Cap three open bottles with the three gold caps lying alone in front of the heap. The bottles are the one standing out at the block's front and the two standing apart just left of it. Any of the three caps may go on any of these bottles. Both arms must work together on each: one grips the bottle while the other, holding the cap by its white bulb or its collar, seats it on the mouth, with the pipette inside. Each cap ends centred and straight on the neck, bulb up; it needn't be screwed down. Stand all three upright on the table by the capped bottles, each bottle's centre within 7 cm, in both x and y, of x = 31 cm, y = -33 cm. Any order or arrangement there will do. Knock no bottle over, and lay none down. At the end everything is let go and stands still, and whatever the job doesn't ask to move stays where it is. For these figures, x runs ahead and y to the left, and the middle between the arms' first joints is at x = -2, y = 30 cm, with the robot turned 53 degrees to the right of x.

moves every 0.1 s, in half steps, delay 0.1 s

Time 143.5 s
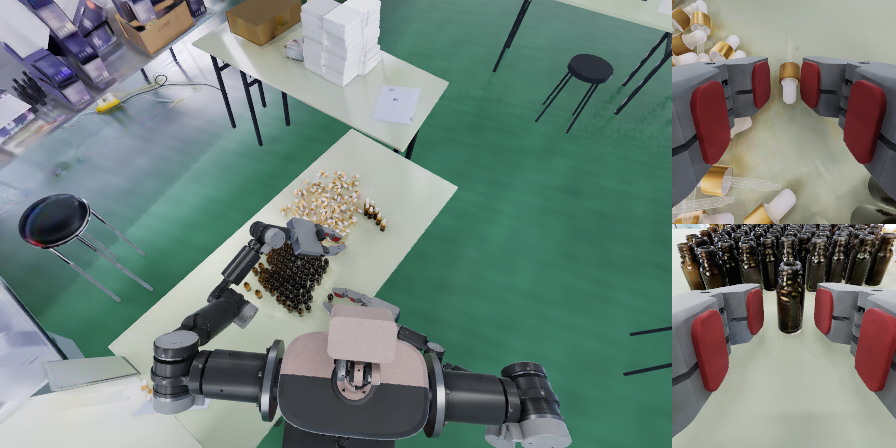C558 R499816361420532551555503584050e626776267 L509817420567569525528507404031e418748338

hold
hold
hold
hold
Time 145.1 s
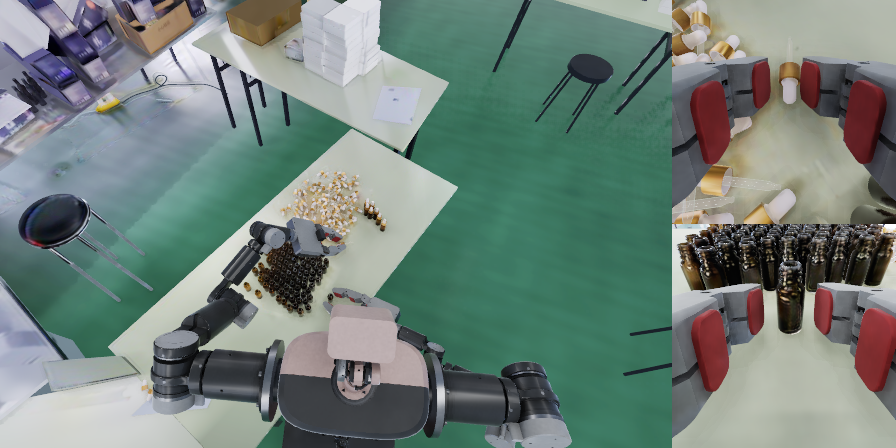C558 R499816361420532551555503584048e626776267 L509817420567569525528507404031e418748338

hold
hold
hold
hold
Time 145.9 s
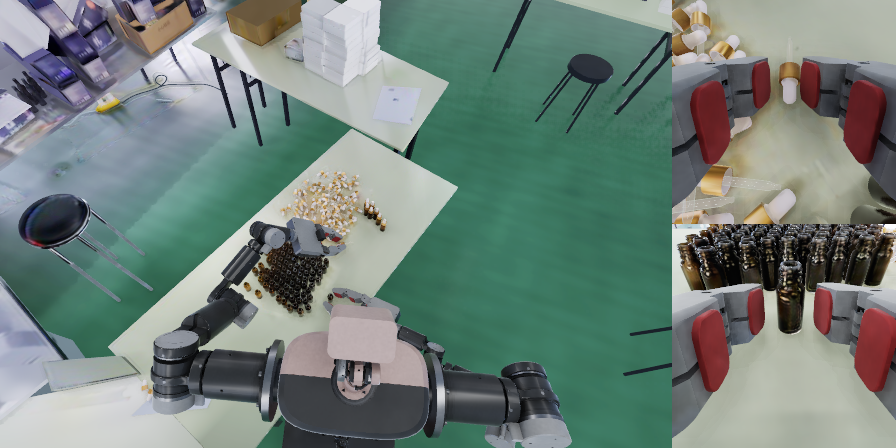C558 R499816361420532551555503584048e626776267 L509817420567569525528507404031e418748338

hold
hold
hold
hold
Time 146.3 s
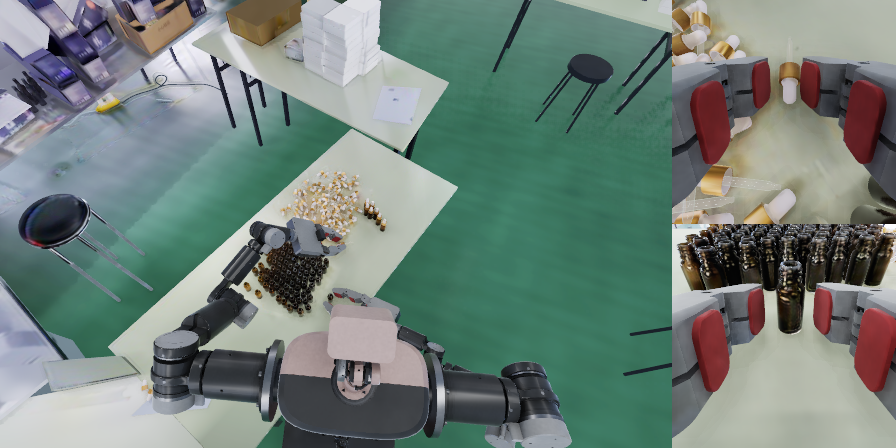C558 R499816361420532551555503584049e626776267 L509817420567569525528507404031e418748338

hold
hold
hold
hold
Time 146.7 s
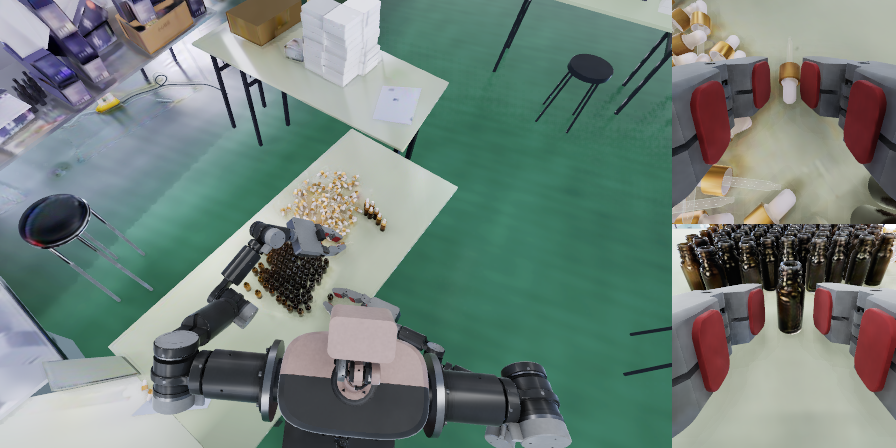C558 R499816361420532551555503584049e626776267 L509817420567569525528507404031e418748338

hold
hold
hold
hold
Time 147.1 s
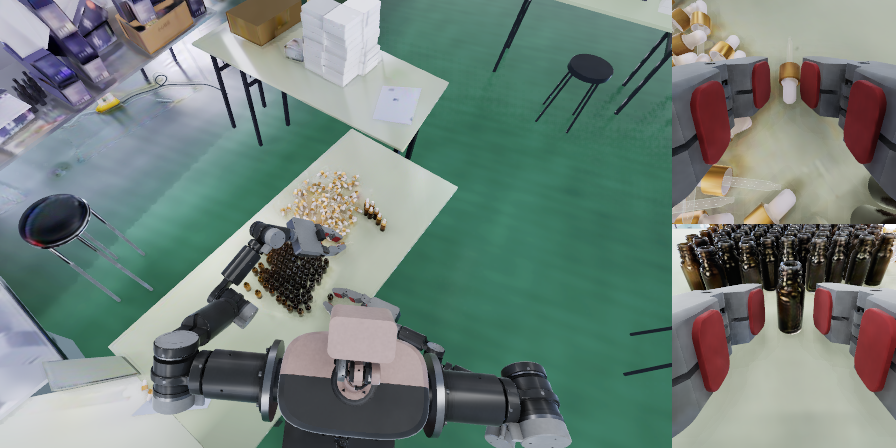C558 R499816361420532551555503584050e626776267 L509817420567569525528507404031e418748338

hold
hold
hold
R500502500500498500476 L502502502500500500485
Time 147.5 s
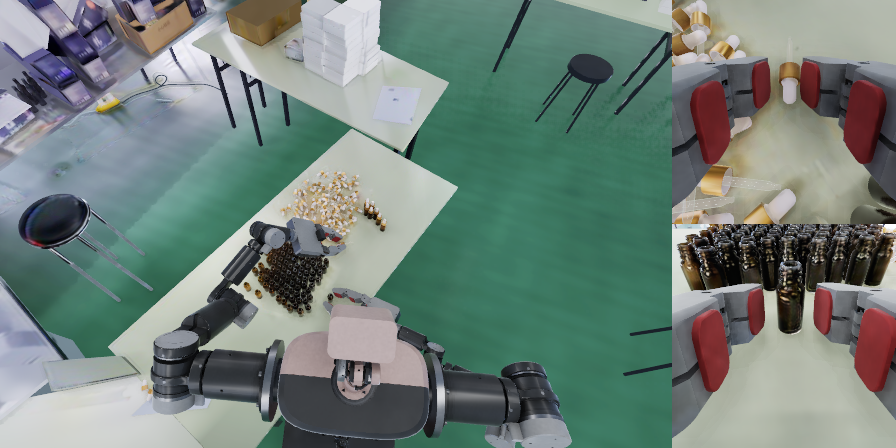C558 R499816361420532551555503584050e626776267 L509817420567569525528507404031e418748338

R500502500500498500475 L504504502500500500485
R500500500 L500500500
L500500500500500500506
L498494502
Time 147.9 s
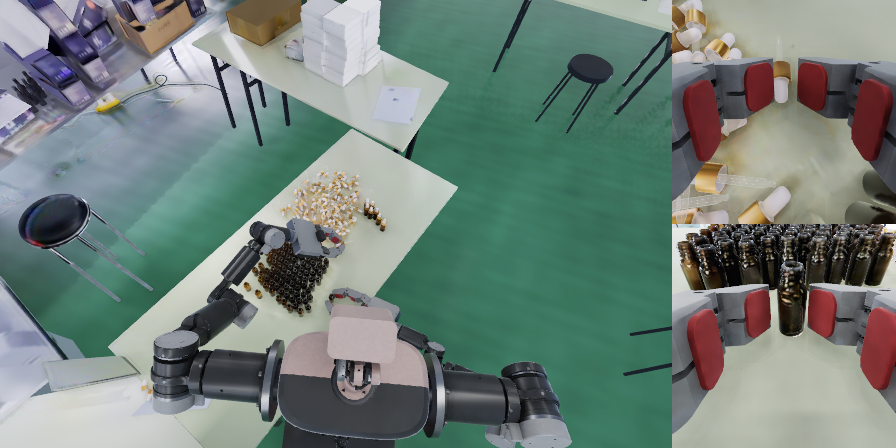C558 R499816361420532551554503584024e626776268 L509818420567570525528506404016e418748338

L494490501
hold
hold
hold
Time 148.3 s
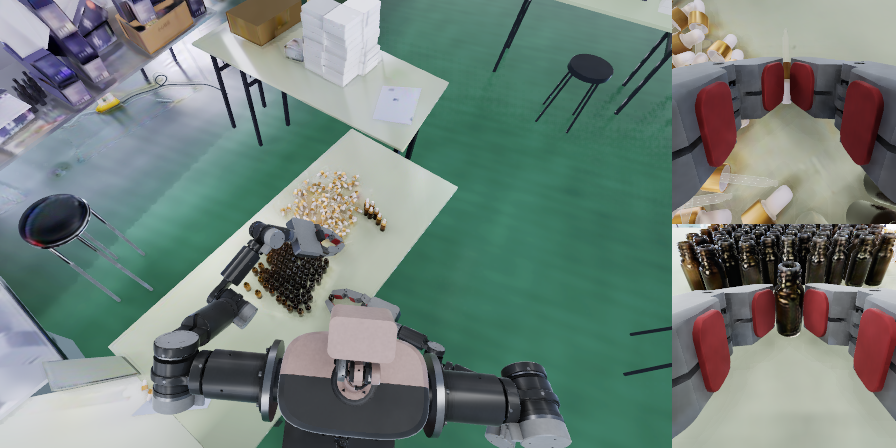C558 R499816361420532551554503584024e626776268 L509817419567570524528507404014e417748338

hold
hold
hold
hold
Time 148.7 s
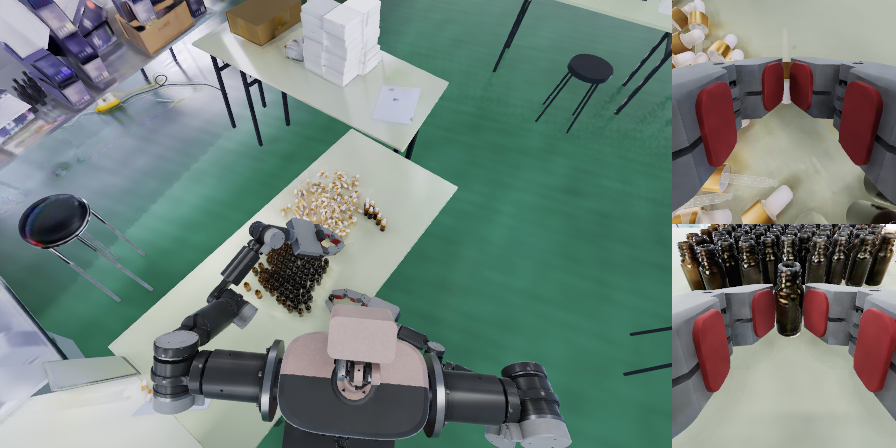C558 R499816361420532551554503584024e626776268 L509817419567570524528507404015e417748338

L500498500500500500518
L500494500500500500518
L504500500500500500505
L508506501
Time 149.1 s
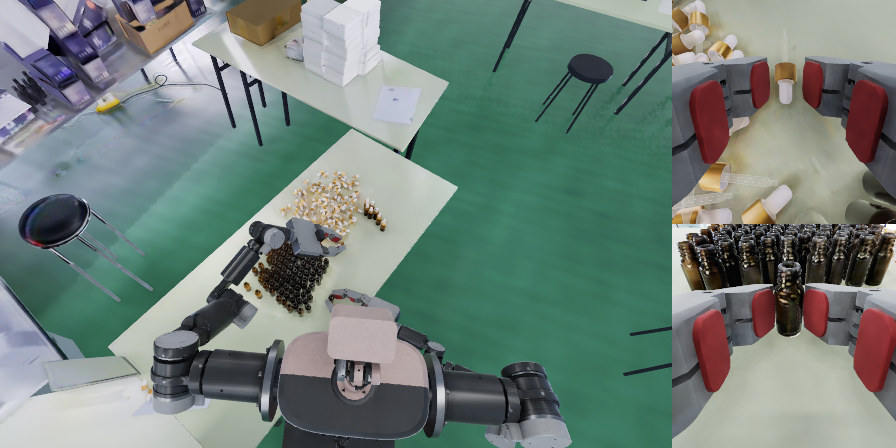C558 R499816361420532551554503584024e626776268 L509817419567570524528507404034e417748338

L504506502
L502504502
L500500500500500500505
L500500500
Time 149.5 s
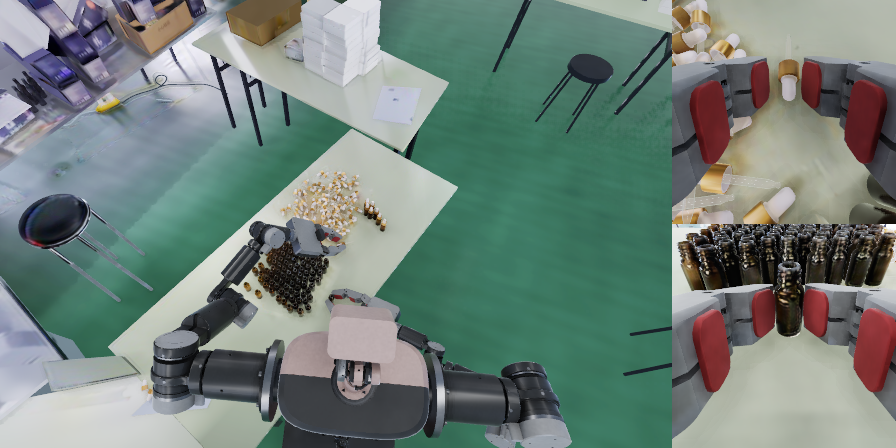C558 R499816361420532551554503584024e626776268 L509817419567570524528506404026e418748339

L506504499498500500505
L510494501500500500507
L508478499
L502488500
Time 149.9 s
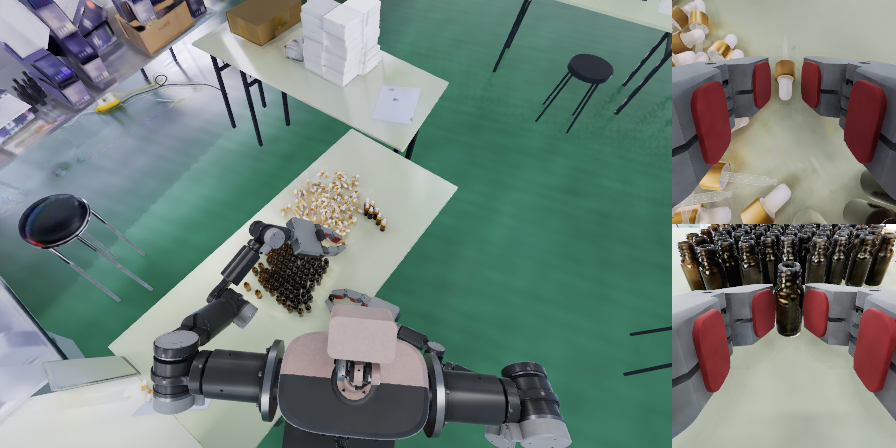C558 R499816361420532551554503584024e626776268 L509815419567570524528506404026e417748338

L500498500500500500505
L500500500500500500505
hold
hold
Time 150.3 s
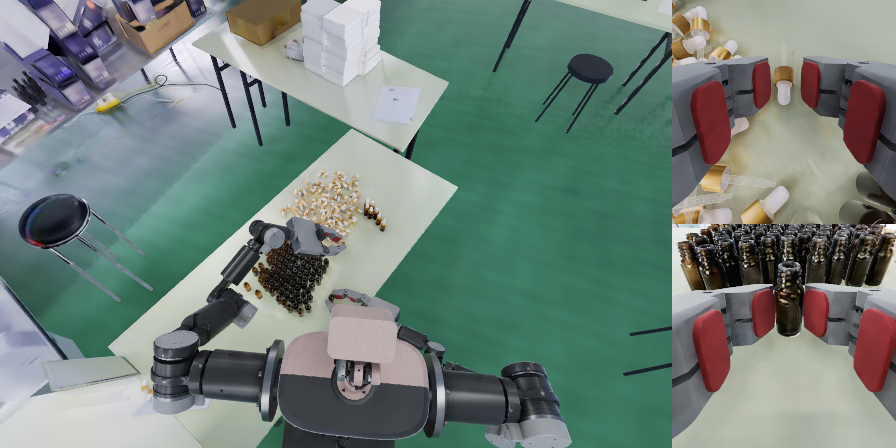C558 R499816361420532551554503584024e626776268 L509815419567570524528506404025e417748338

L500500500500500500505
hold
hold
hold
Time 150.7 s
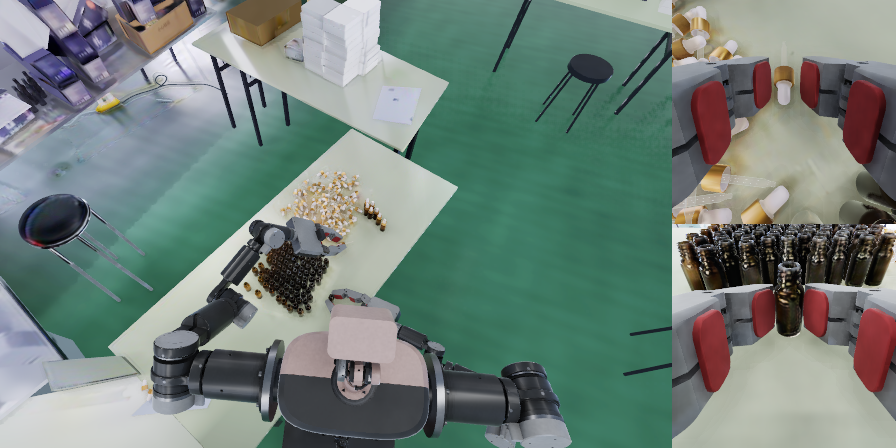C558 R499816361420532551554503584024e626776268 L509815419567570524528506404024e417748338

L500500500500500500506
L500500500500500500505
hold
hold
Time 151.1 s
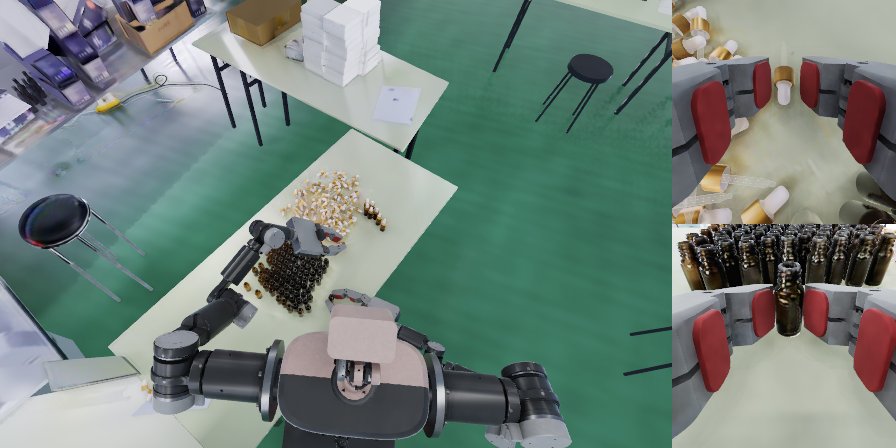C558 R499816361420532551554503584024e626776268 L509815419567570524528506404025e417748338

L500500500500500500507
hold
hold
hold
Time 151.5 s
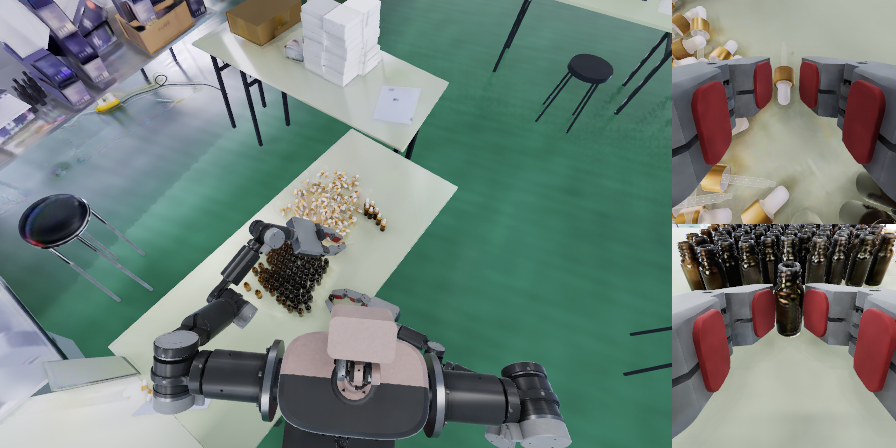C558 R499816361420532551554503584024e626776268 L509815419567570524528506404025e418748339

L504498502500500500507
L508498501
L508500501
L508502503
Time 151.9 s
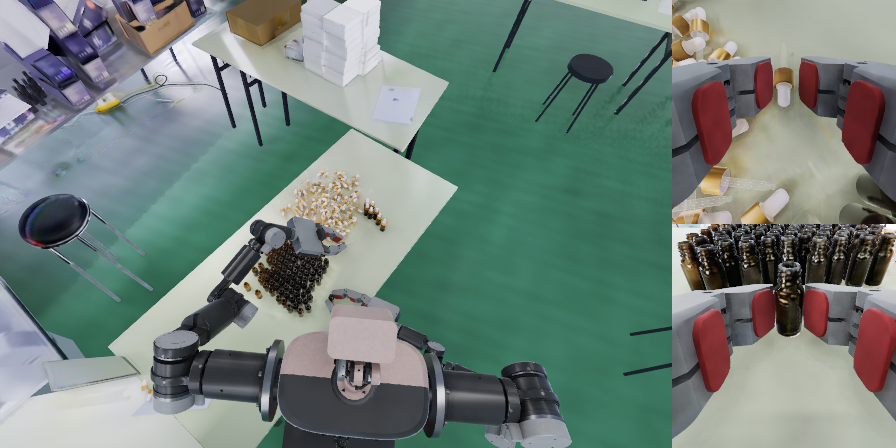C558 R499816361420532551554503584024e626776268 L510815419567570524528506404025e418748339

L504500502500500500507
hold
hold
L500500500500500500505
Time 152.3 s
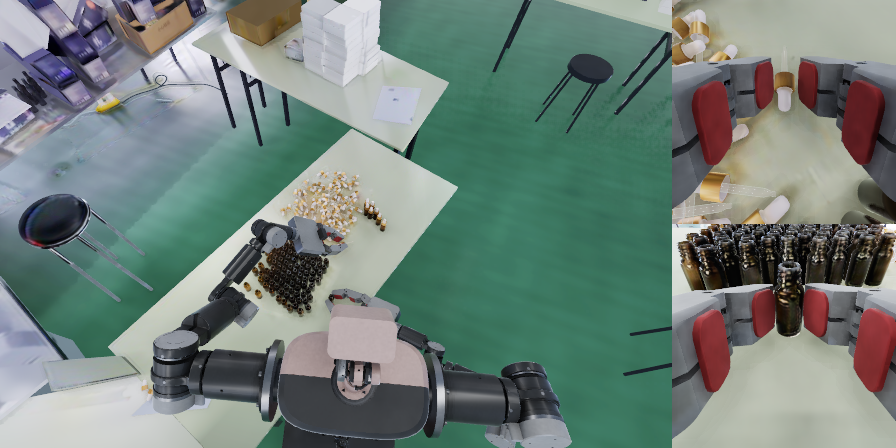C558 R499816361420532551554503584024e626776268 L511815420567570524528506404026e419747339

L500500500500500500506
hold
hold
L500500500500500500505
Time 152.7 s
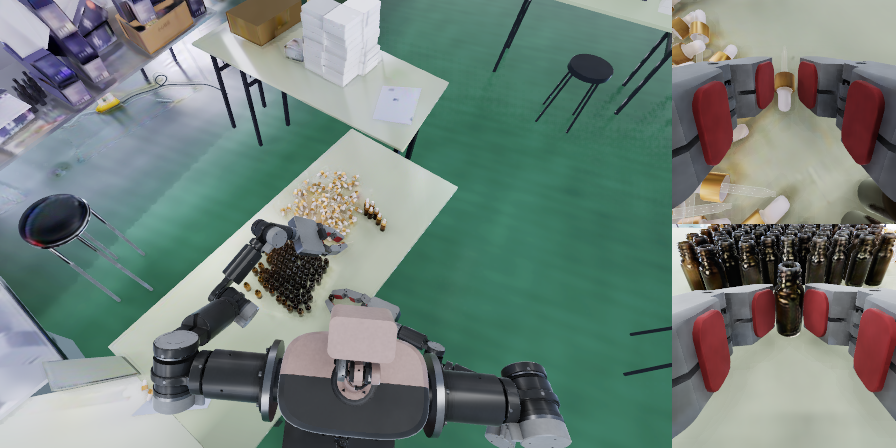C558 R499816361420532551554503584024e626776268 L511815420567570524528506404028e419747339

L500500500500500500506
hold
hold
L500500500500500500506
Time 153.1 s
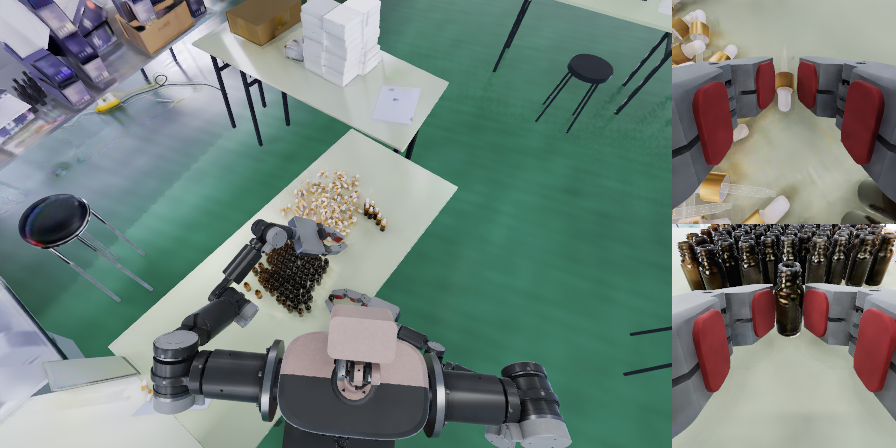C558 R499816361420532551554503584024e626776268 L511815420567570524528506404030e419747339

L500502500500500500506
hold
hold
L500500500500500500505
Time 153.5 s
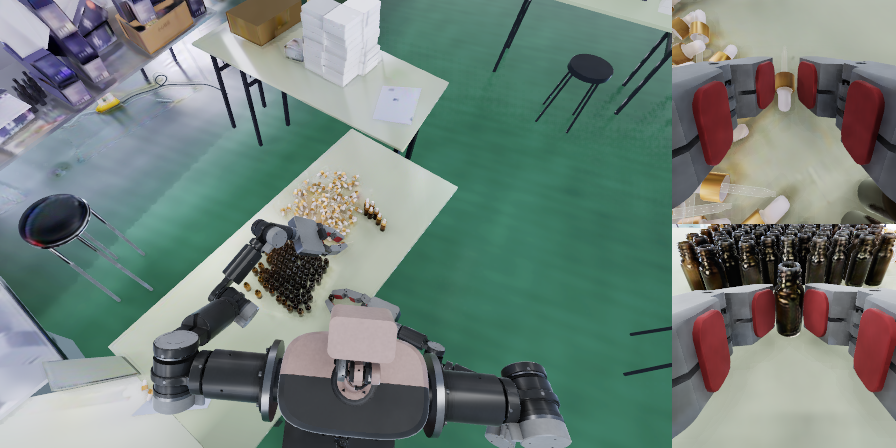C558 R499816361420532551554503584024e626776268 L511815420567570524528506404031e419747339

L500500500500500500505
hold
hold
L500500500500500500506
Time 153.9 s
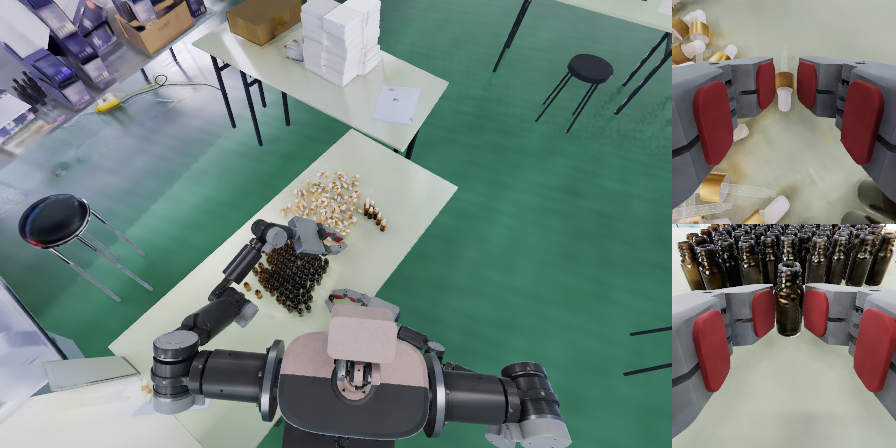C558 R499816361420532551554503584024e626776268 L511815420567570524528506404032e419747339

L500500500500500500505
L500504500500500500482
L500510500500500500486
L500506500
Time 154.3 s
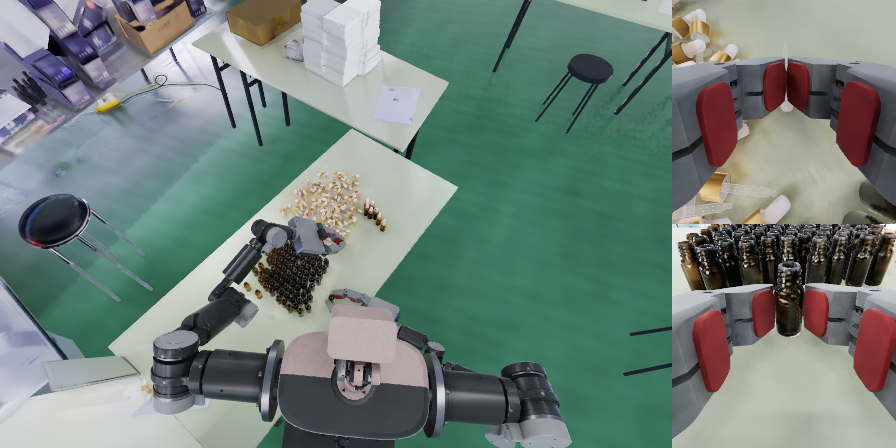C558 R499816361420532551554503584024e626776268 L511816420567570524528506404012e419747339

hold
hold
hold
hold
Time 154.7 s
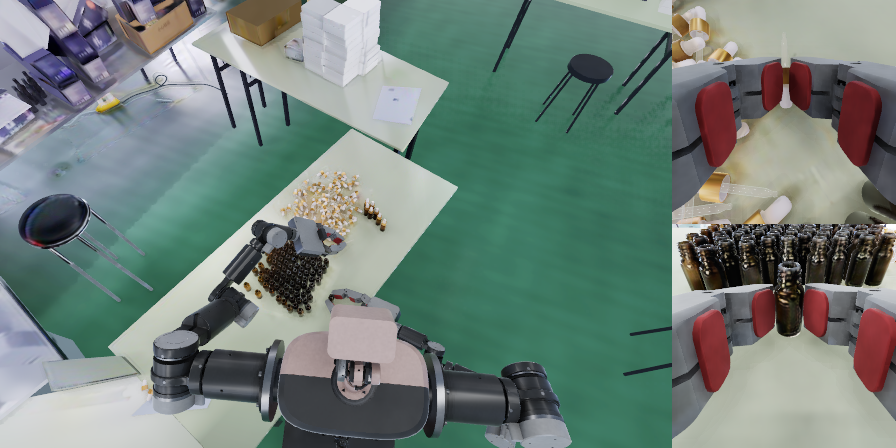C558 R499816361420532551554503584024e626776268 L511816420567570524528506404014e419747339

hold
hold
hold
hold
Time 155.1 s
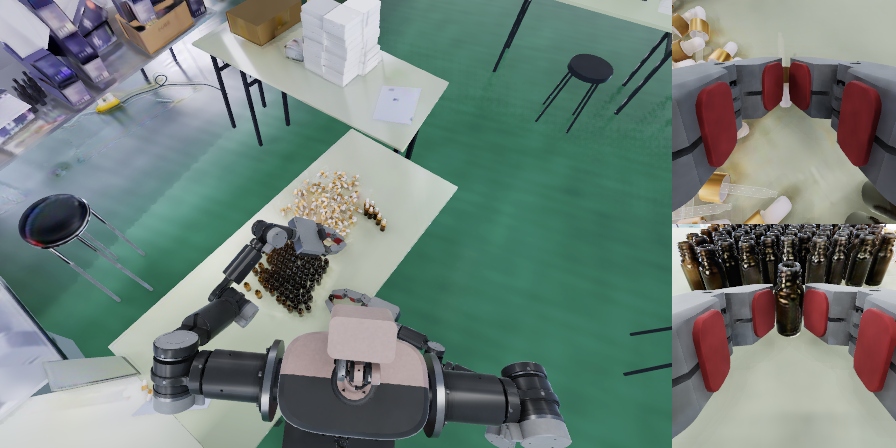C558 R499816361420532551554503584024e626776268 L511816420567570524528506404016e419747339

hold
L500498500500500500517
L500494500500500500518
L504504502500500500505
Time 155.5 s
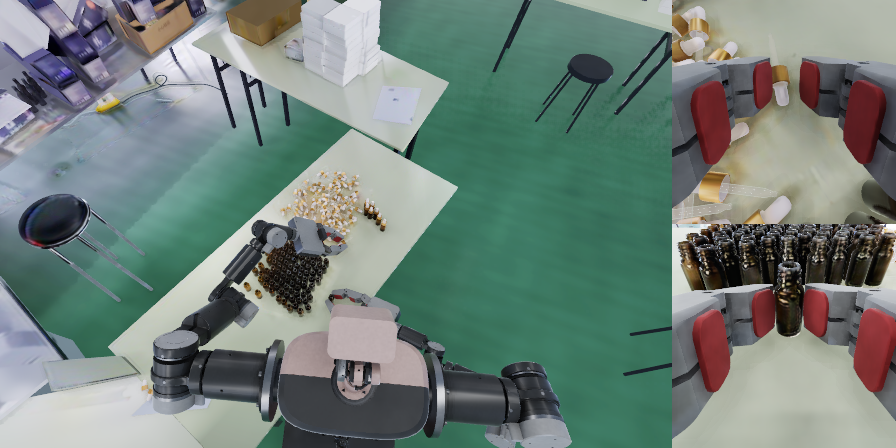C558 R499816361420532551554503584024e626776268 L511816420567570524528506404033e419747339

L506516503
L504512502
L502506500
L500500500
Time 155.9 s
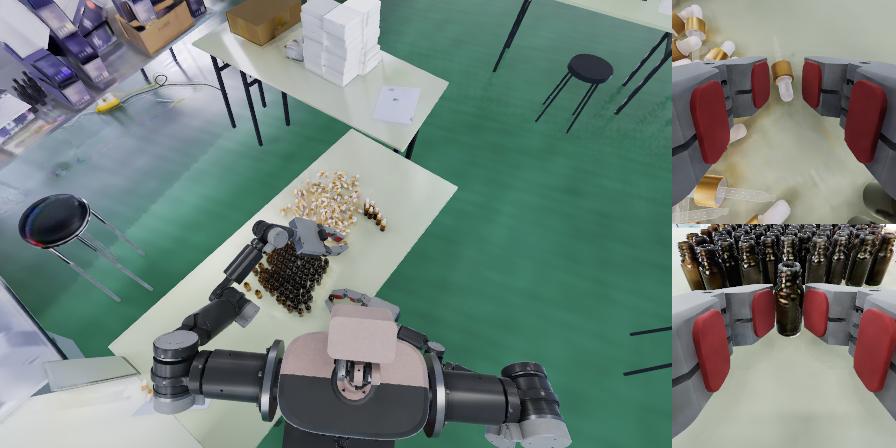C558 R499816361420532551554503584024e626776268 L511817420567570525529506404032e419747339

L500500500
L498492502500500500506
L498490500
hold
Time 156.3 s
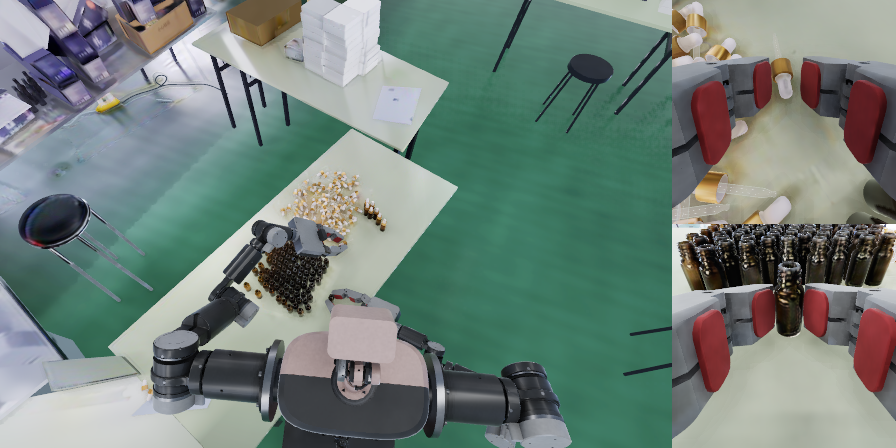C558 R499816361420532551554503584024e626776268 L511816420567570524528506404026e419747339

L500500500500498500505
L500500500500498500506
hold
hold
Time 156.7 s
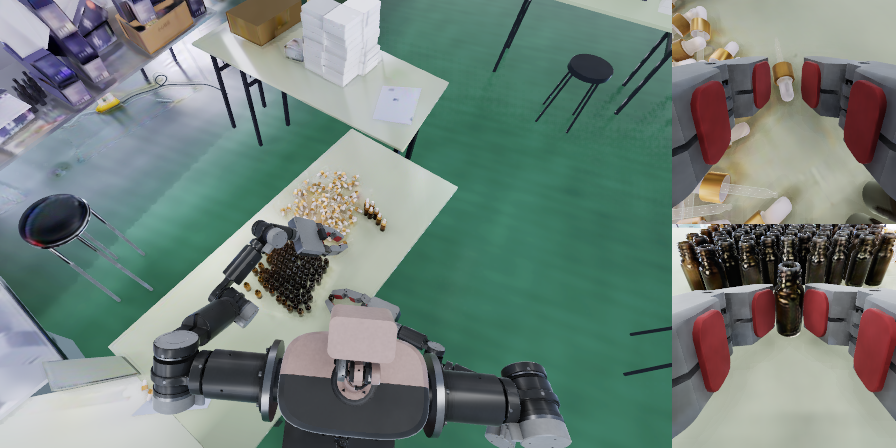C558 R499816361420532551554503584024e626776268 L511816420567570525529506404025e419747339

L500500500500500500506
L500500500500500500506
hold
hold
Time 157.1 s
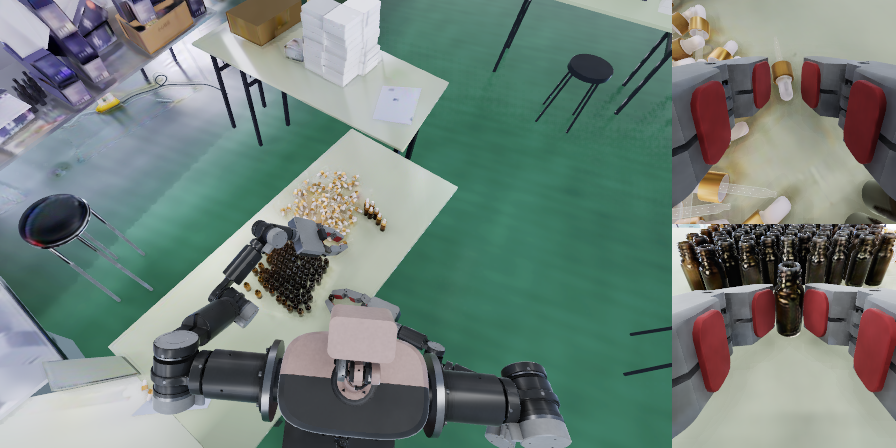C558 R499816361420532551554503584024e626776268 L511816420567570525529506404025e419747339

L500500500500500500505
hold
hold
hold
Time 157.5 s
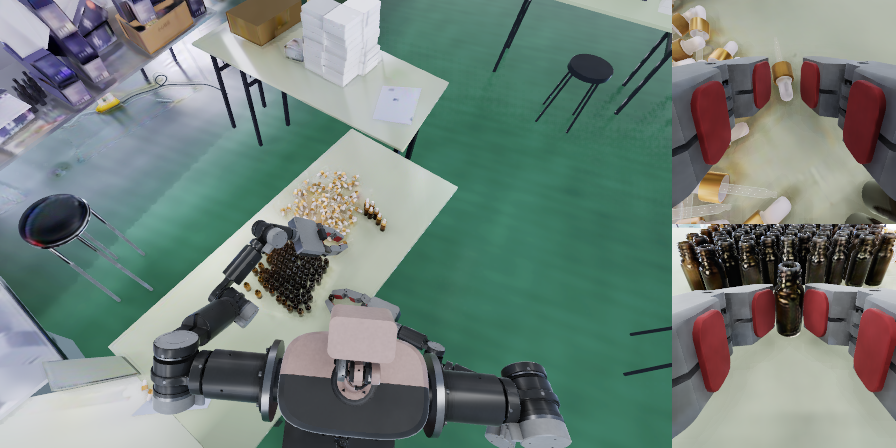C558 R499816361420532551554503584024e626776268 L511816420567570525529506404024e419747339

L504500504500500500506
L509498507
L508500505
L508500505
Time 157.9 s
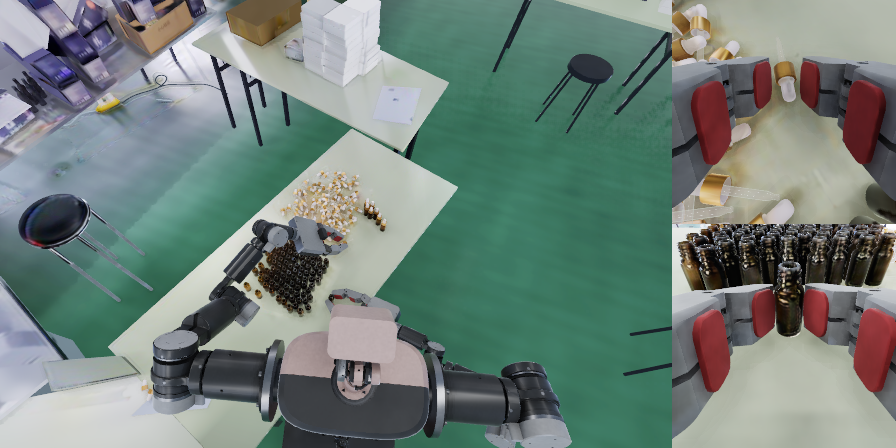C558 R499816361420532551554503584024e626776268 L511817421567570525529506405025e420746340

L506500501500500500507
hold
hold
hold
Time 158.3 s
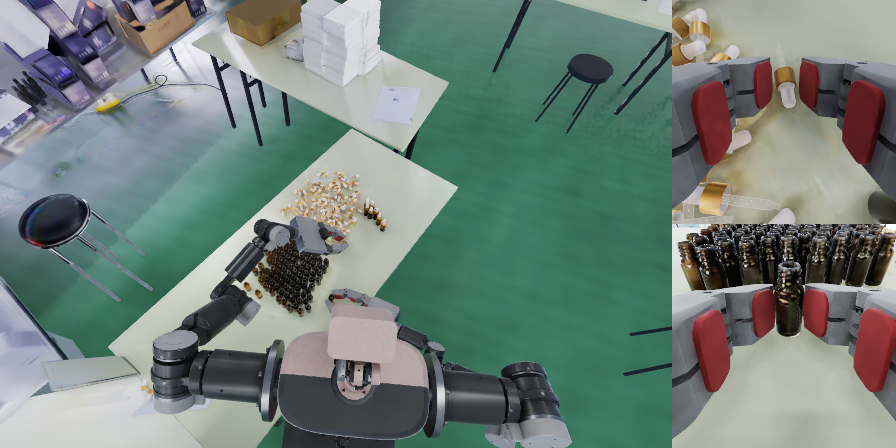C558 R499816361420532551554503584024e626776268 L512816421567570525529506404025e420745340

L500500500500500500507
hold
hold
hold
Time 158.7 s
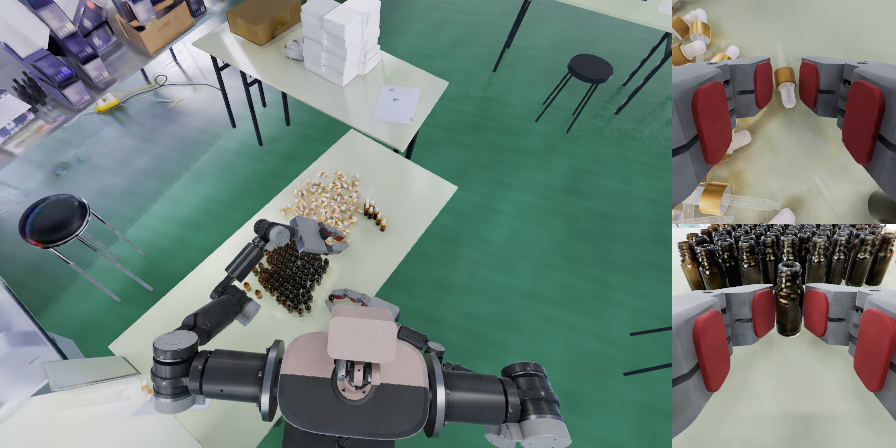C558 R499816361420532551554503584024e626776268 L512816421567570525529506404024e420745340

L500500500500500500508
hold
hold
hold
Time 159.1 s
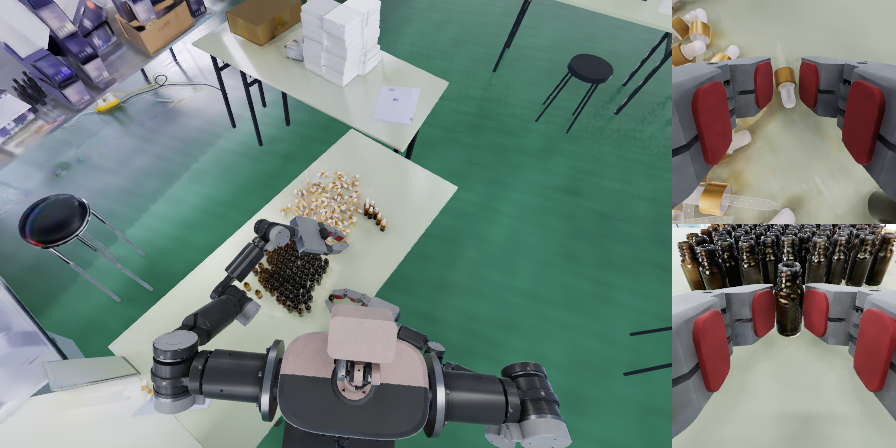C558 R499816361420532551554503584024e626776268 L512816421567570525529506404027e420745340

L500500500500500500506
hold
hold
hold
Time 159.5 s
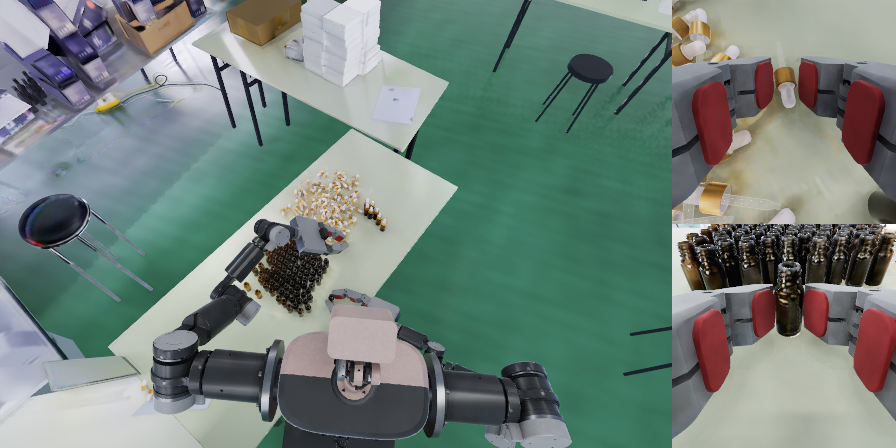C558 R499816361420532551554503584024e626776268 L512816421567570525529506404027e420745340

L500500500500500500506
hold
hold
L500500500500500500505
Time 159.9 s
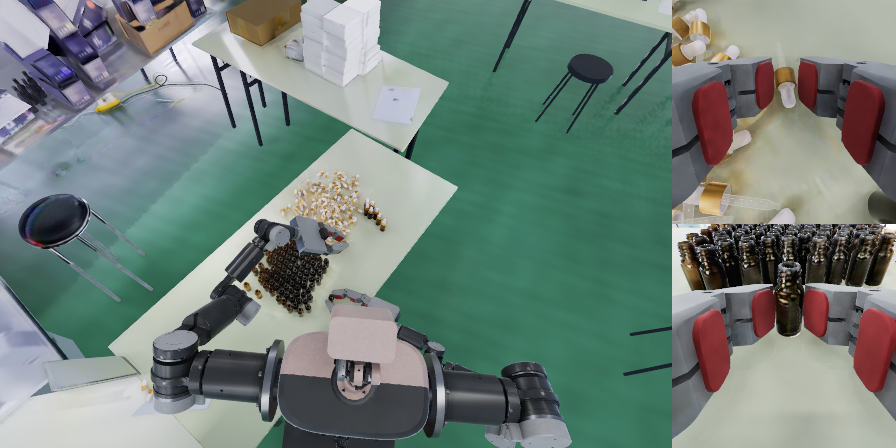C558 R499816361420532551554503584024e626776268 L512816421567570525529506404028e420745340

L500500500500500500506
hold
hold
L500506500500500500489
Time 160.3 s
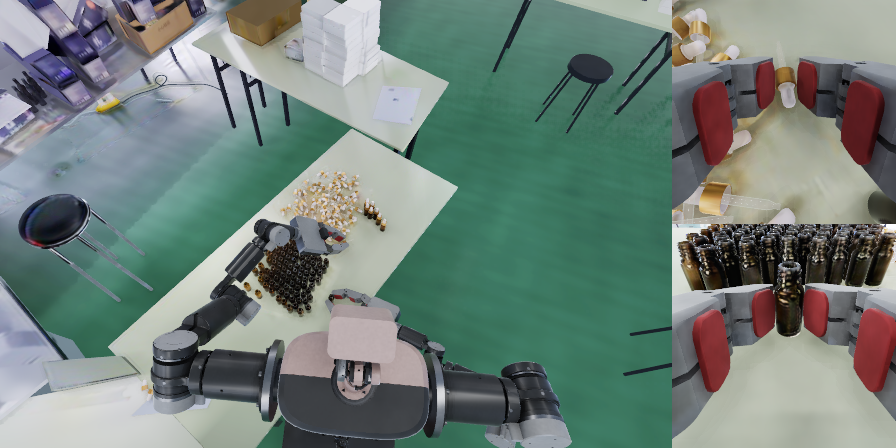C558 R499816361420532551554503584024e626776268 L512816421567570525529506404030e420745340

L498510500500500500489
L500506500
L500502500500500500506
hold
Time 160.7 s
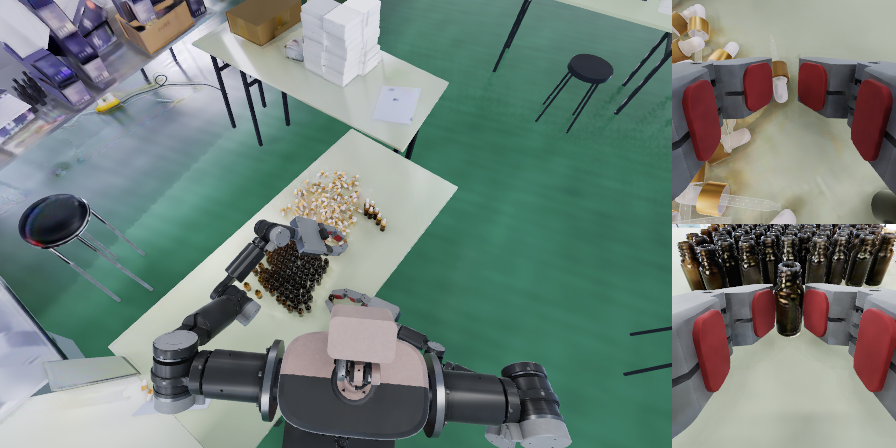C558 R499816361420532551554503584024e626776268 L512818421567570525529506405016e421745340

hold
hold
hold
hold
